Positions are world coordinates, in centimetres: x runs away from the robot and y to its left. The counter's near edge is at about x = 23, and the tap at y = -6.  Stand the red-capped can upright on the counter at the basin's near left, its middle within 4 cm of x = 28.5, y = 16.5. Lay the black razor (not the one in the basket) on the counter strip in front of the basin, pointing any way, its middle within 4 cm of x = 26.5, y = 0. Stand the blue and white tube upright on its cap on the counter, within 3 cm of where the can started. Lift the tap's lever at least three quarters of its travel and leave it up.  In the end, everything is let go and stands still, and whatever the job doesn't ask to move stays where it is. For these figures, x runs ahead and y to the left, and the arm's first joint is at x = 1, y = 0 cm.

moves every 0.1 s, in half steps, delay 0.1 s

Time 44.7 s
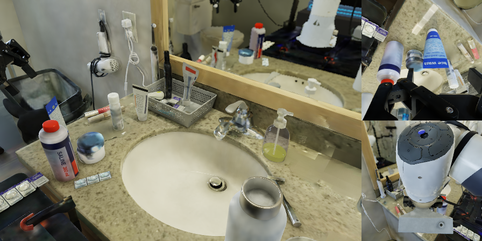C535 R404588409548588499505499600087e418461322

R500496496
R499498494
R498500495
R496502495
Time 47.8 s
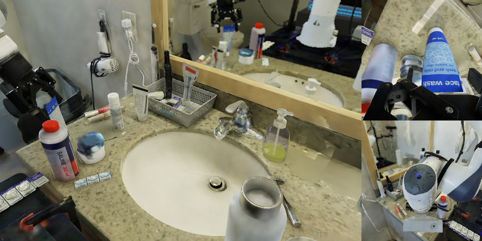C535 R416607410550587498505500600087e424467335

hold
hold
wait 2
R498502496498500501460
R499502492498500501460
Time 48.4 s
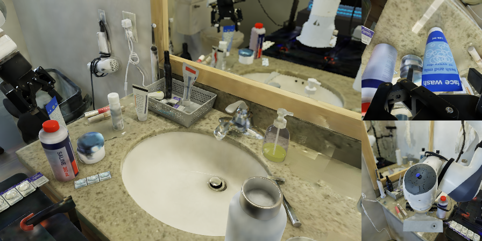C535 R416607410550587498505499600087e424467334

R499502492498500501460
R499502494498500501460
R500500496498500501460
R501502497498502501460
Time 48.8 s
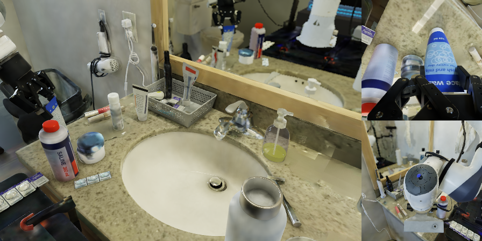C535 R416607409550587498504500600052e424467334

R500504496498502501460
R501502497498502501460
R500478496498502501460
R500454496
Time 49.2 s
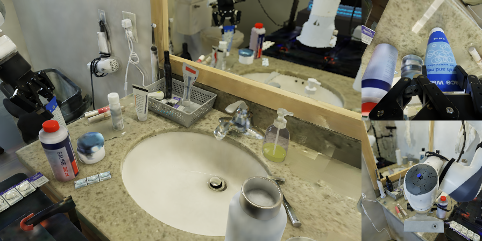C535 R416607409550587498504500600050e424467334

R501416497
R504380498
R526360489
R547352477499498494490
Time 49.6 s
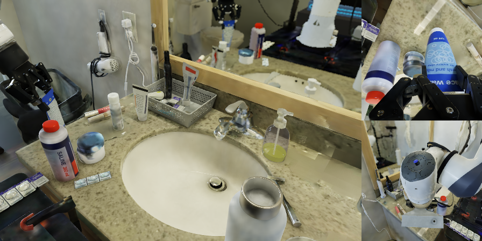C535 R415601409547588497507500600050e423465330

R595390452499506494490
R635432430499512494490
R665470412498516496490
R675492410499518498490
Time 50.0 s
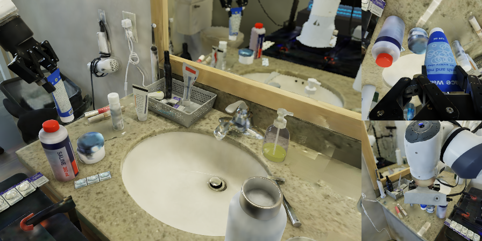C535 R428584404549587495511500599050e418459312

R671498412500518500490
R665498414500518500490
R663496419502518499490
R665496423502516499490
